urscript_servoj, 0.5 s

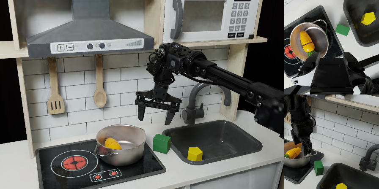R joints 10 -1 -3 -1 81 39, 327 50 123, 21 3 -98, -48 -87 -13, 49. Camera -193 332 420, 84 -40 -38, -42 -91 3
servoj([0.1693, -0.0225, -0.0497, -0.0197, 1.4199, 0.6831])
rq_move(6)

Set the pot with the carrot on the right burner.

halt
